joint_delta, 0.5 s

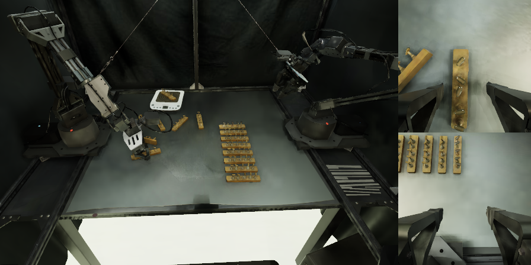R joints -73 -52 60 33 73 -79, 95 -322 161, 1 57 -82, 100 -1 1, 54. L joints -32 -5 56 38 30 -82, -87 205 20, 12 -37 -92, -94 -35 1, 54. Camera -696 24 588, 79 -3 -62, -4 -100 -1

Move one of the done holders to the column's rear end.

L504532513542472449500
